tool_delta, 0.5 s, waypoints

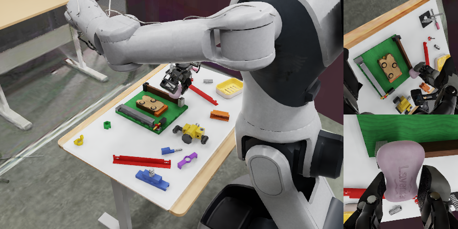R 31 803 1131, -11 99 8, -79 -14 59, 45. L -236 570 1134, 14 72 68, 77 -51 38, 108. Camera 883, 0 64 77, 100 0 0

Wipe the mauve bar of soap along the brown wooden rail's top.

R508507502500500499455 L500500500500500500501
